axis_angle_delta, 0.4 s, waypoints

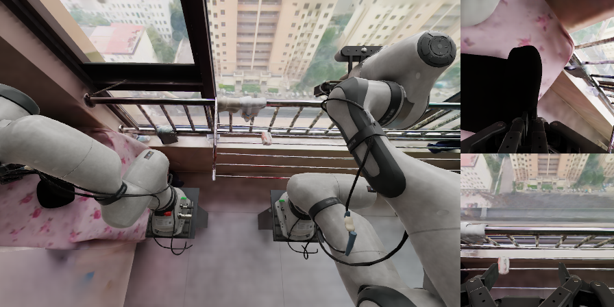R 351 -349 1254, 49 0 -87, 0 -100 0, 89. L 92 847 1055, 35 -33 -88, 56 -68 48, 9. Camera -119 2 1768, 40 2 -92, 3 -100 -1

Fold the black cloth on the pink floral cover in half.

left position: -2.6 3.9 -1.7; rotation: -0.75 -0.66 -0.04 10.1; gripper: 0.0
